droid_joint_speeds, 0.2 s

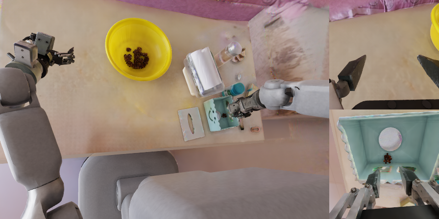R joints -131 -30 43 108 15 -25 -31, 277 -431 98, -4 -19 -98, 97 23 -8, 37. L joints 65 -78 -48 -93 11 28 43, 532 321 133, 77 -25 -59, -31 -95 1, 88. Camera 151 200 850, 17 -34 -92, -7 -94 33

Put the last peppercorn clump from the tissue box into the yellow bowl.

[-0.20, -0.03, 0.07, -0.13, 0.01, 0.04, 0.09, 0.56, 0.00, 0.00, 0.00, 0.00, 0.00, 0.00, 0.00, 0.00]
